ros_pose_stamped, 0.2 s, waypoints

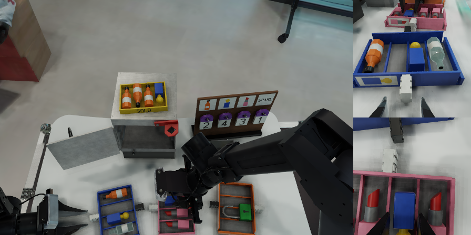R 241 -23 29, -3 50 -87, 100 6 0, 27. L 199 216 23, 18 -93 -31, -98 -19 0, 30. Camera -28 -5 780, 57 -3 -82, -4 -100 1
right_pose: {position: {x: 0.2414, y: -0.0232, z: 0.0294}, orientation: {x: -0.660, y: -0.705, z: -0.179, w: 0.188}}
right_gripper: {position: 0.0269}
left_pose: {position: {x: 0.1994, y: 0.2159, z: 0.0230}, orientation: {x: 0.625, y: -0.516, z: 0.450, w: 0.375}}
left_gripper: {position: 0.0300}

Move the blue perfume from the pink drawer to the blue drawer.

right_pose: {position: {x: 0.2409, y: -0.0169, z: 0.0199}, orientation: {x: -0.660, y: -0.706, z: -0.177, w: 0.188}}
right_gripper: {position: 0.0263}
left_pose: {position: {x: 0.1994, y: 0.2159, z: 0.0230}, orientation: {x: 0.625, y: -0.516, z: 0.450, w: 0.374}}
left_gripper: {position: 0.0304}
